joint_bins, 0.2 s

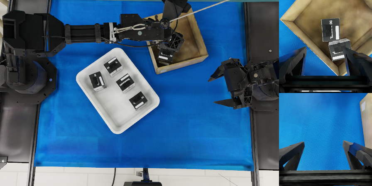R joints 12 -43 57 1 42 -1, -55 -226 164, -12 56 -82, 98 22 1, 69. L joints 7 28 -18 21 69 -60, 140 -48 147, 37 -15 -92, -45 -89 -4, 66. Camera -199 18 877, 18 1 -98, 3 -100 -1

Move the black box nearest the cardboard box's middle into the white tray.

128 128 128 128 128 128 254 131 143 107 126 136 125 237
